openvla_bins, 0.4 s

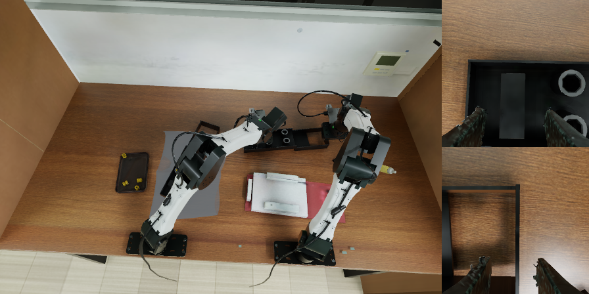R 454 -49 1048, 3 23 97, 100 -6 -2, 33. L 146 -49 1020, 3 -4 100, 100 -9 -4, 46. Camera 925, 2 -52 -85

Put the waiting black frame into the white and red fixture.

128 129 129 127 128 128 92 128 127 128 129 128 127 123
